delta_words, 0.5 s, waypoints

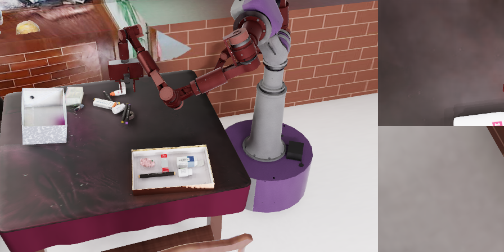R 123 1716 2622, -33 94 10, 28 -1 96, 92. L -299 1261 1937, 1 100 1, -99 1 -17, 55. Base. Head 43 48. Camera 1344, 0 61 79, 100 0 0

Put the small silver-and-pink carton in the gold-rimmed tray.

R right 0 tipaway 0 L left 44 down 6 away 108 tipaway 0 close 1 B500500498 E499500
